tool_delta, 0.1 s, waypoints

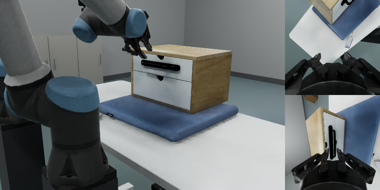R 11 135 1060, 50 72 48, -53 69 -49, 30. L -225 77 1233, 1 100 1, -1 1 -100, 85. Camera 396, 0 28 96, 100 0 0

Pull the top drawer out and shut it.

R503508532500500499499 L500500500
